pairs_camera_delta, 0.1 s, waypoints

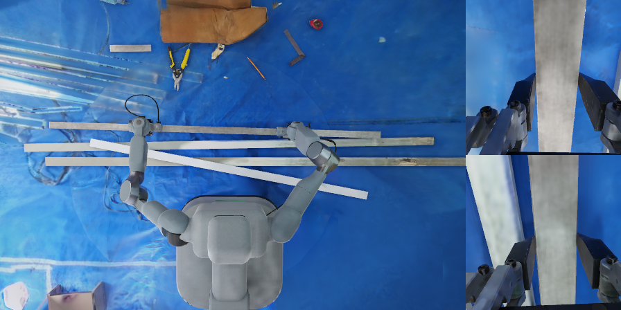R 315 -131 2341, -1 -5 100, 3 -100 -5, 38. L -462 -154 2342, -1 -4 100, -3 100 4, 38. Camera 2408, 1 5 -100

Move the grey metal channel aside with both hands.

R: position x=+6 y=-15 z=+0 rotation rx=+0.1 ry=-0.2 rz=-0.7 grip=-38 | L: position x=+5 y=-5 z=-3 rotation rx=+0.3 ry=+0.2 rz=-0.5 grip=-38
